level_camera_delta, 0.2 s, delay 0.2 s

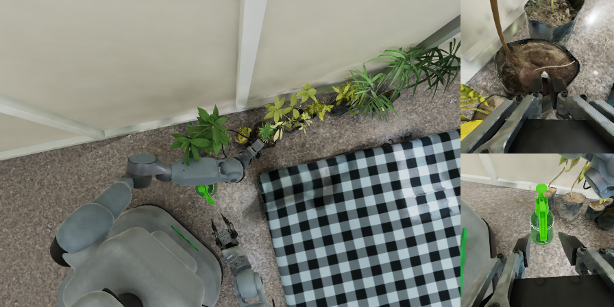R -63 1158 -172, -40 62 68, 86 0 51, 45. L 148 1324 176, 51 70 51, 70 0 -71, 10. Camera 1441, -1 100 9, 100 1 0

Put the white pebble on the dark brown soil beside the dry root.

R500500500500500500501 L502503500500500500495
